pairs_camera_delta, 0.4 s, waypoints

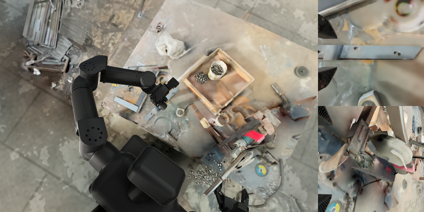R 363 363 988, 38 -59 71, 89 45 -10, 108. L 3 -11 1225, 0 21 98, 71 68 -15, 51. Camera 1273, 0 -22 -98

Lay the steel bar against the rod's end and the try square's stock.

L: position x=-2 y=+14 z=+66 rotation rx=-0.3 ry=-0.4 rz=+0.5 grip=+1
